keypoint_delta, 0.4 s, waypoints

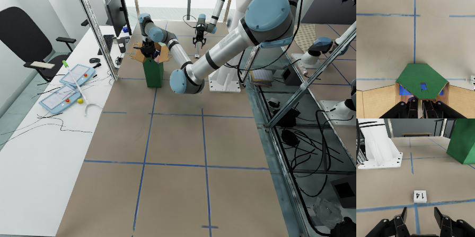R 223 929 1550, -11 64 -76, -99 0 14, 66. L -196 738 1049, 0 100 5, -100 0 4, 10. Camera 996, 1 83 57, 100 -1 0

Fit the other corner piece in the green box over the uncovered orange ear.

R499500500496499501505499499 L500506501511501499491501500
